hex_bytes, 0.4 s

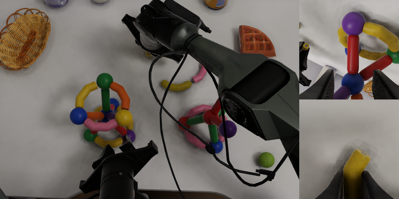R -1 782 445, -2 95 31, 81 19 -55, 16. L -68 704 166, -6 67 74, -84 37 -40, 36. Camera 805, -1 93 36, 100 1 0

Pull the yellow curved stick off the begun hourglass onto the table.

7FC80880A800800800FF080280A7FD800800800A06
